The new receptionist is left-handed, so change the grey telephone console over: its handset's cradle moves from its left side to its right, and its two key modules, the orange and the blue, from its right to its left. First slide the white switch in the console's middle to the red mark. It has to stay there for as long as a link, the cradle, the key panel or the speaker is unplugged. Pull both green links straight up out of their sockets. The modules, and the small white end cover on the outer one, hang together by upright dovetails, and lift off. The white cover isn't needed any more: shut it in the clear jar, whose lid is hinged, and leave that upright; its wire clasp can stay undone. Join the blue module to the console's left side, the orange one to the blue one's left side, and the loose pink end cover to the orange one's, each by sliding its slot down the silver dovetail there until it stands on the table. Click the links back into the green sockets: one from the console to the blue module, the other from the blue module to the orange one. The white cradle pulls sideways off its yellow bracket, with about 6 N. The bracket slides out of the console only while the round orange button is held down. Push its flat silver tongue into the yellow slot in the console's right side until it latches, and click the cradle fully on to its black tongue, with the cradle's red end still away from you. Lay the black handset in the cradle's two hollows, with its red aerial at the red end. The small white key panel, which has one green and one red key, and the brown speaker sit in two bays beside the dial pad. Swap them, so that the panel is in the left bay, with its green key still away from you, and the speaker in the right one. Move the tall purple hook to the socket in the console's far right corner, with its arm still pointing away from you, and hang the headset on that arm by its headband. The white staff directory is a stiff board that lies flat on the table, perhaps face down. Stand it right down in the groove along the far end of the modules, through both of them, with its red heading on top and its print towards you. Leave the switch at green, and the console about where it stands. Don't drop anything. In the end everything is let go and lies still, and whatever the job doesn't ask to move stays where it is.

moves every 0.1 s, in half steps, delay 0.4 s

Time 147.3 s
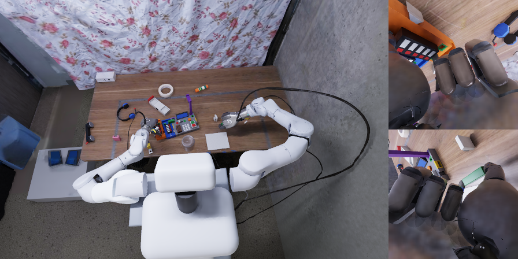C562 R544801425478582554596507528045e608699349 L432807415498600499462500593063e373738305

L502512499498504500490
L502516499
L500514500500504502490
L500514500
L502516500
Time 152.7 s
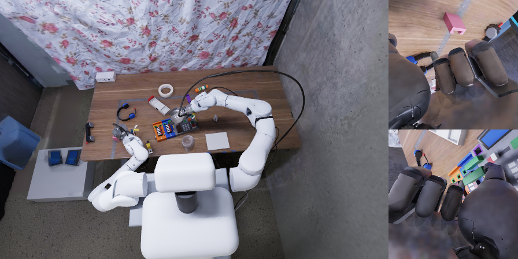C562 R464792428479582554596507528045e570704378 L384802408491599508407489535060e387753297

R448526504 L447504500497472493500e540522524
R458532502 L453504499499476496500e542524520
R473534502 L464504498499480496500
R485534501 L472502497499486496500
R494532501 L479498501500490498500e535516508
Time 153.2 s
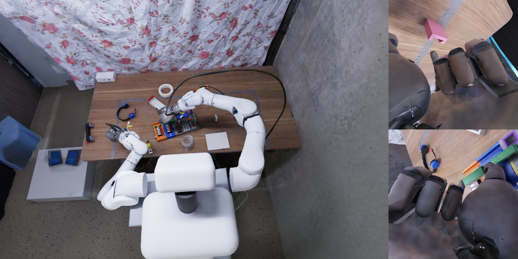C562 R446792430478581554596507528045e555706381 L372805406495600503401495513057e394759301

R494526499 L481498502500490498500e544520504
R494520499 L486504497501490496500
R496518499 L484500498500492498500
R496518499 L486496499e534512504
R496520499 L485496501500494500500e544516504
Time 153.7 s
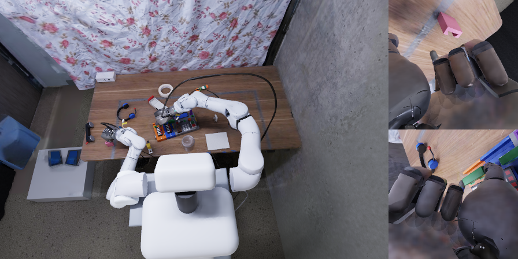C562 R441799431478581554596507528045e547710381 L366806406498600501400498500056e402763304

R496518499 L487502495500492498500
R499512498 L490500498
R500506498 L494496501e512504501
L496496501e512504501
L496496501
